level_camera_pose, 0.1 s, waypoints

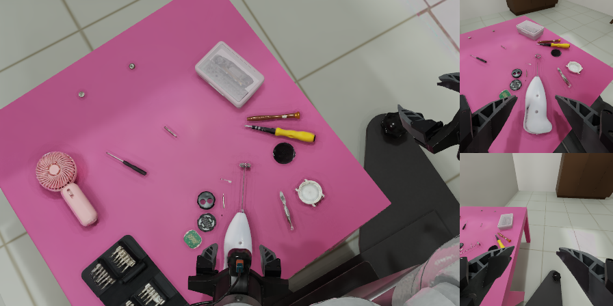R 304 963 361, -51 58 64, 79 3 61, 79. L 14 1071 138, 2 74 67, 100 0 -4, 67. Camera 1133, 0 96 27, 100 0 0
R576741340449558564579503561079 L504768284502574567600500496067

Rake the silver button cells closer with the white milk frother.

L504768284503575567600500496067
